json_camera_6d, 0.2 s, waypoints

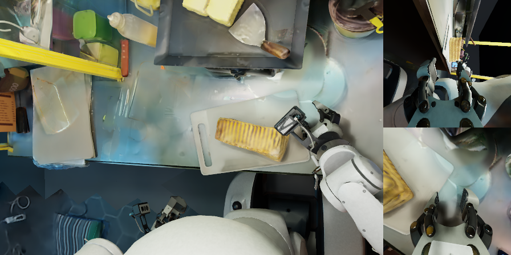R 316 -38 788, -3 -62 79, 54 -67 -51, 55. L -48 232 940, 47 -88 -1, -35 -17 -92, 45. Camera 865, -44 1 -90
{"right": {"position": [0.316, -0.038, 0.788], "rotation": [-0.843, -0.408, -0.350, 0.537, -0.674, -0.508], "gripper": 0.055}, "left": {"position": [-0.048, 0.232, 0.940], "rotation": [-0.808, -0.440, 0.391, -0.351, -0.173, -0.920], "gripper": 0.045}}

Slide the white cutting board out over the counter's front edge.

{"right": {"position": [0.296, -0.038, 0.799], "rotation": [-0.852, -0.393, -0.346, 0.521, -0.692, -0.500], "gripper": 0.056}, "left": {"position": [-0.049, 0.232, 0.940], "rotation": [-0.808, -0.440, 0.391, -0.351, -0.173, -0.920], "gripper": 0.044}}
